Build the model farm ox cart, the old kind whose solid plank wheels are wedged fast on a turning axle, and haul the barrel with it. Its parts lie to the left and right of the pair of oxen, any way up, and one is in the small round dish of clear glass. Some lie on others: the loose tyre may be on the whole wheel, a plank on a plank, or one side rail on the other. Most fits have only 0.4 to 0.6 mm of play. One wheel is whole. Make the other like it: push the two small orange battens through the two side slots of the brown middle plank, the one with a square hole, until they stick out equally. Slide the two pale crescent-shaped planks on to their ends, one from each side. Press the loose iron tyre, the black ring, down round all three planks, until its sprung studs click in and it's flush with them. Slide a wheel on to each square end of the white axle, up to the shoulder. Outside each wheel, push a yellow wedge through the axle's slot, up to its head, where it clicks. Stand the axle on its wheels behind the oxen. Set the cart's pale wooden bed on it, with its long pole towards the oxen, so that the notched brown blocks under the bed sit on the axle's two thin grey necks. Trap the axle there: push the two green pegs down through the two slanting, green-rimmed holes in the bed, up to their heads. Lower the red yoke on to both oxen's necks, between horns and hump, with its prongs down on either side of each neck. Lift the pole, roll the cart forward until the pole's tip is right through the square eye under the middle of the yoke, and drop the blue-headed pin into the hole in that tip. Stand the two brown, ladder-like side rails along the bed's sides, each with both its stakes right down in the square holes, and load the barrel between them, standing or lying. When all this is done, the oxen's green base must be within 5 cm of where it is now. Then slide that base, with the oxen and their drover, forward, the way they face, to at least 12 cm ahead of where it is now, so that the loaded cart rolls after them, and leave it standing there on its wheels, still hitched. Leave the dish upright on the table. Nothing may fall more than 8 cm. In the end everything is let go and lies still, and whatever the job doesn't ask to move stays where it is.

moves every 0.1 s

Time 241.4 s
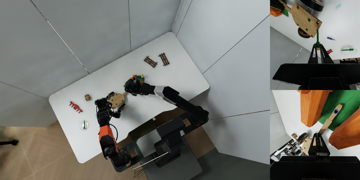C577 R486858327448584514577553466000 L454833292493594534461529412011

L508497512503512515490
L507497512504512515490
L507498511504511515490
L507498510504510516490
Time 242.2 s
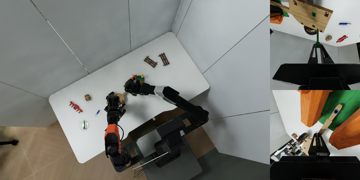C577 R486858327448584514577554466000 L458832302468583546434515427011

L505502511501504508490
L504503510502505511490
L505503508502505510490
L505507503500503505490
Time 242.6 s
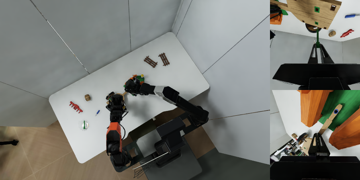C577 R486858327448584514577554466000 L459831306461577550428509431011

L503508503
L501508502
L501507502
L500505501
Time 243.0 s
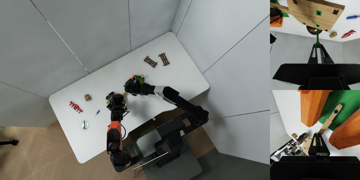C577 R486858327448584514577554466000 L460834307461577551428509432011

L500502500
hold
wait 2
L498502500
L497504500500499500490
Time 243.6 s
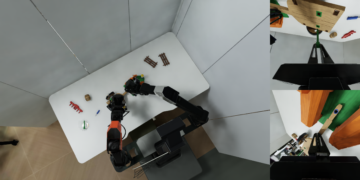C577 R486858327448584514577554466000 L460835307461576551428509432011

L498506500
L498507500
L498507500
L499506499
